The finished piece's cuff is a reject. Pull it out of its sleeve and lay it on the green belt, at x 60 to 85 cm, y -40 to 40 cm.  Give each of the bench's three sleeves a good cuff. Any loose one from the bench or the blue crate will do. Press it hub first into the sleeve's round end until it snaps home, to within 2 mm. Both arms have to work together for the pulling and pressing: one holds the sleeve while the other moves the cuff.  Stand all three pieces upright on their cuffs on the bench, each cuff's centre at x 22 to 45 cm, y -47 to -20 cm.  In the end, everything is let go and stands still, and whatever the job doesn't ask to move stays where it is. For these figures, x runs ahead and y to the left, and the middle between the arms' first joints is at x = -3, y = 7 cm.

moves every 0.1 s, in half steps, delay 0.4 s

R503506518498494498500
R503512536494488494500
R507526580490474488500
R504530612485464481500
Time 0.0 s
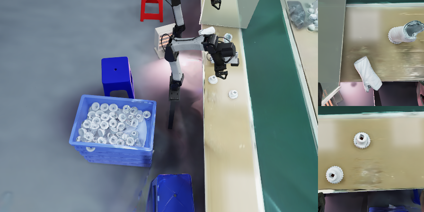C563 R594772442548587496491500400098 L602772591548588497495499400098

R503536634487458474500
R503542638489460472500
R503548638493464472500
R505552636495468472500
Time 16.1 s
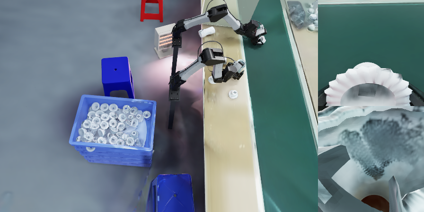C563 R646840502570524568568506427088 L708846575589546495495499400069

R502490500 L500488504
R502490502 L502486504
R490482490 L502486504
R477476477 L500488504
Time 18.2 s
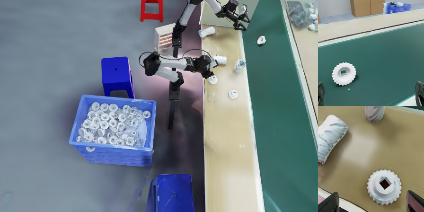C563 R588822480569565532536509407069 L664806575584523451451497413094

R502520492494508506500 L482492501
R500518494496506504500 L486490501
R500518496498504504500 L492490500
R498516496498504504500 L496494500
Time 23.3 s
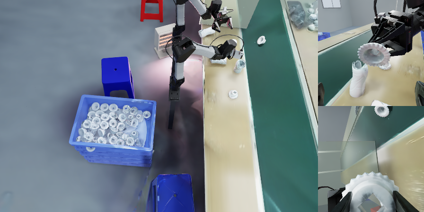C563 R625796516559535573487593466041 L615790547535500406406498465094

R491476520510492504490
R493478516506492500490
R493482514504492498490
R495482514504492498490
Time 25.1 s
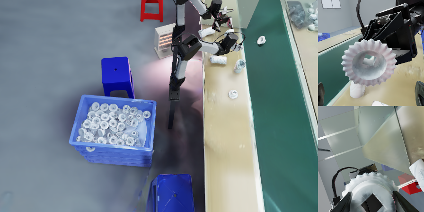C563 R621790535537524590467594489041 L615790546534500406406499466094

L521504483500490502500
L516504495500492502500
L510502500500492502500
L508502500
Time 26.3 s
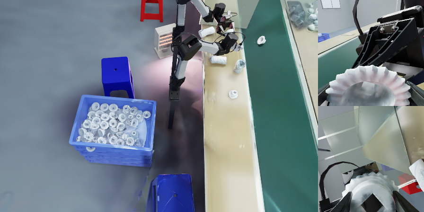C563 R621790535537524590467594489041 L620789535535500406406498466071

R500500500500500500522
R500500500500500500522
R500500500500500500520
hold
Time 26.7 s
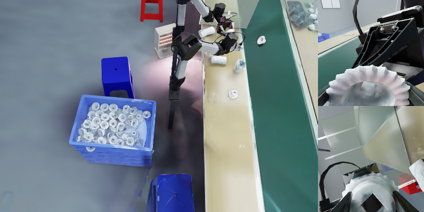C563 R621790535537524590467594489041 L620789535535500406406498465069

hold
hold
hold
R495496480496504488500
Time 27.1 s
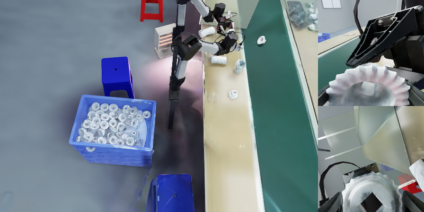C563 R621790535537524590467594489062 L620789535535500406406498465069

R491494462489506476500
R485496421476512451506
R478496383463518429506
R493518358449524412508
R507542358438526404506
R521582363428526409508
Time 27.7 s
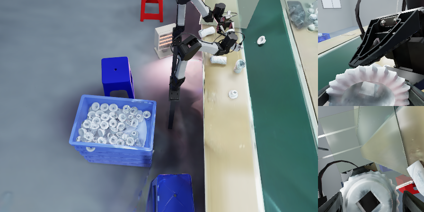C563 R620791534538524589472595486063 L620789535535500406406498465069

R527608367421528415505
R527624379413524419508
R528640391407522427506
R521660417404516438507
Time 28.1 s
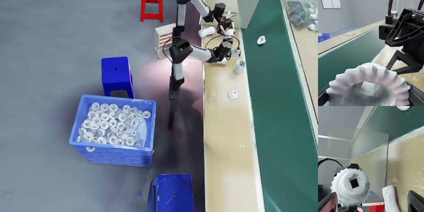C563 R619793514557522579511593466074 L620789535535500406406498465069

R516662437404512442505
R506636458418508457500
R501612466435506472500
R495560474459506484500
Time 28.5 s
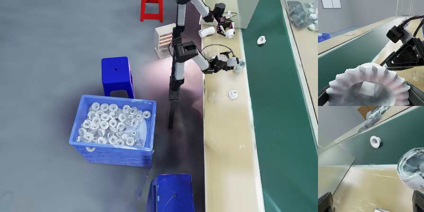C563 R625810497575518563543559432083 L620789535535500406406498465069

R493530480476504491500
R491514482488504496500
R489512484494504500500
R489512484498506502500
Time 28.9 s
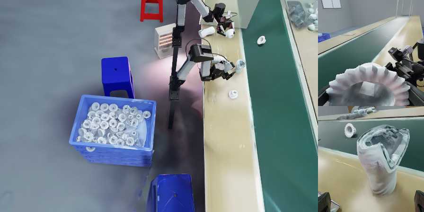C563 R628829493581521555552518416087 L620789535535500406406498465069

R489514484500506504500
R492512488500504506500
R494508490
R498504492
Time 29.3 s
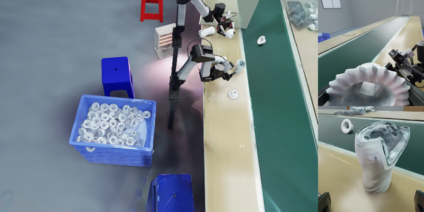C563 R629830492582521553552509415087 L620789535535500406406498465069

R498500496
hold
hold
R500496500
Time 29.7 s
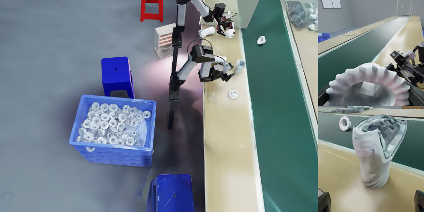C563 R627832491582523552551510415087 L620789535535500406406498465069

R500494500
R500494500
R516500507
R531506517
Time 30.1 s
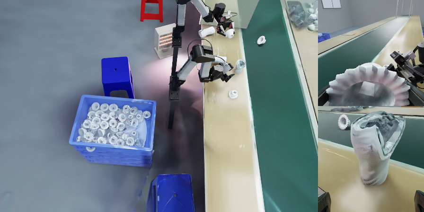C563 R627833490582524551551510414087 L620789535535500406406498465069

R563516534500500496500
R586530545
R590530557
R584524557
R564514544
R545510534
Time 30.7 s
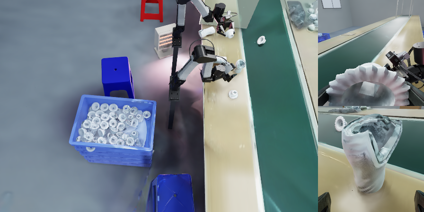C563 R633834492583523551550509414087 L620789535535500406406498465069

R525510525
R513510520
R507512518
R505512518
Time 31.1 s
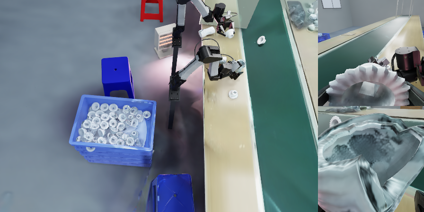C563 R646837498583523550550508414087 L620789535535500406406498465069

R505512518
R505512518
R503510514500498502460
R502504508500500500460
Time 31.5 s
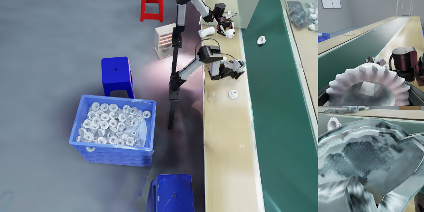C563 R647836499584522550549508413087 L620789535535500406406498465069

R502500504500500500460
R502500500500500498460
R500500500500500498460
R500500500500500500460
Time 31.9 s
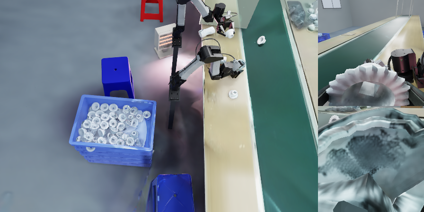C563 R648838501583523551550509414061 L620789535535500406406498465069

R494482498
R490462496502502502490
R478422495516504511490
R466384495531508517490
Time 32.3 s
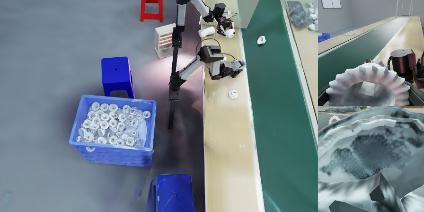C563 R648838501583523551550509414055 L620789535535500406406498465069

R460354502553514524490
R462346507571520529490
R458364512584524541490 L502500498
R456384512590528549490 L502500494
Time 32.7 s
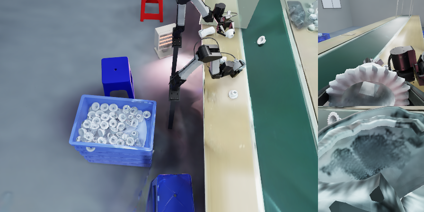C563 R647838500582528550548512413055 L620789535535500406406498465069

R458392512592530553490 L506500490
R462384511594532550490 L507500486
R469374517596534548490 L510500488
R471366523598534546490 L510500492
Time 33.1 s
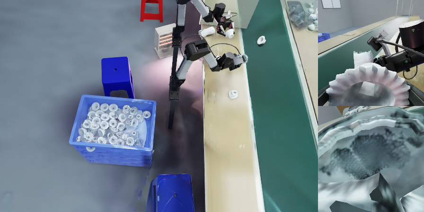C563 R641818502581529550536544417055 L620789535535500406406498465069

R471378535594532546490 L510502498
R472394543590530547490 L508502500
R477418539573524537490 L508502500
R483432529559520528490 L506500500
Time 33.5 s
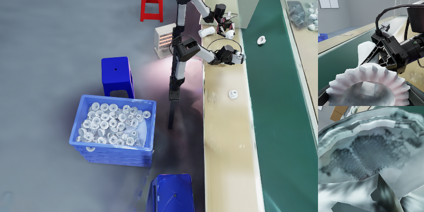C563 R633806506578536550497583445055 L620789532533500406406499467069

R490444510539514513490 L506500500
R494448502524510501490 L504500502
R496450496514506493490
R496450496510502492490
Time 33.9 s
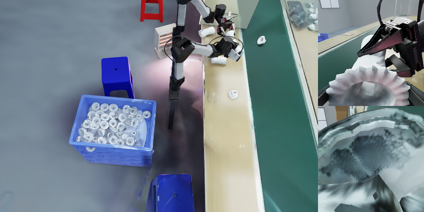C563 R629797513576538553469593478055 L620789532534500406406498466069

R496450496508500490490
R496450496506500488490
R498456498504500490490
R500472498502500494490
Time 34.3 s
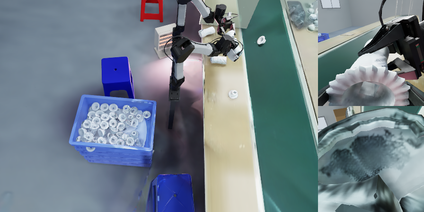C563 R629796515576538553459591493055 L621789532534500406406498466069

R500490498
R500504498
R500506498
R500504498
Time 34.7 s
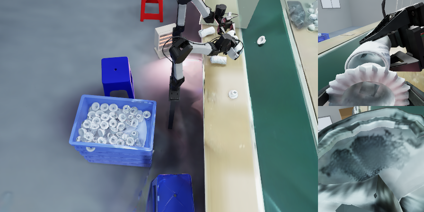C563 R628790515578533554463593496055 L621789532534500406406498466069

R500504498
hold
hold
hold
L504496494
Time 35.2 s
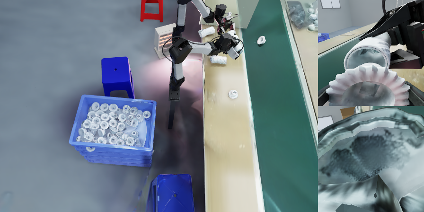C563 R628789515578533554463593496055 L621789532534500406406498466069

L506492490
L507490486498498498490
L505490482
L504494488
L504492494
L502494496
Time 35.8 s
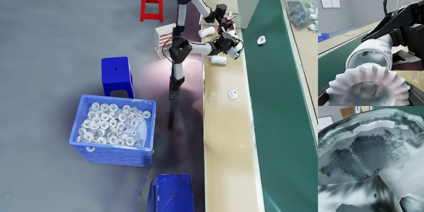C563 R628790515578533554463593496055 L621788532535500406406498465069

L500496496
L502498488
L503498480
L507498476
